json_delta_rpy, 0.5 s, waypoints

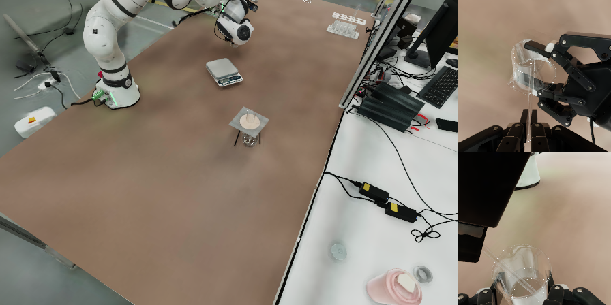R 255 180 40, -43 69 -58, 85 53 -1, 53. L 222 161 113, -18 -48 -86, 73 -65 21, 6. Camera 854 -1153 880, -23 54 -81, 89 46 6

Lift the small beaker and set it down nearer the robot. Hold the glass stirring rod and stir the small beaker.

{"right": {"position": {"x": 4.3, "y": -0.9, "z": 5.4}, "rotation": {"roll": -0.1, "pitch": -0.2, "yaw": -0.4}, "grip": 0.15}, "left": {"position": {"x": 6.9, "y": 17.7, "z": 23.4}, "rotation": {"roll": -8.8, "pitch": 9.6, "yaw": -5.7}, "grip": 0.00}}
